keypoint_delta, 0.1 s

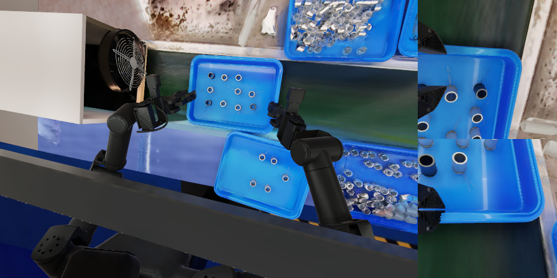R 11 956 6, -27 89 36, 94 32 -10, 3. L -333 905 57, 34 87 37, 94 -33 -9, 46. Camera 977, -26 95 -14, 96 27 0

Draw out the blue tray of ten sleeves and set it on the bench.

R516497500504501502495498503 L511499516495504495504501495
